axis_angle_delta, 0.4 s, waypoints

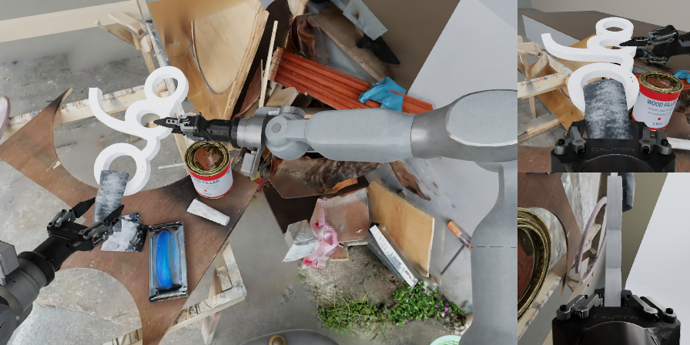R 614 199 208, 39 92 -9, -20 18 96, 20. L 460 329 165, 77 -45 -46, -48 -88 5, 65. Camera 127 70 798, 48 -10 -87, -20 -98 0

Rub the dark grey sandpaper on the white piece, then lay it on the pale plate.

right position: -0.2 0.3 0.2; rotation: 0.50 -0.01 0.87 0.5; gripper: 0.0
left position: -0.3 -0.4 0.0; rotation: -0.09 0.49 -0.87 0.2; gripper: 2.5
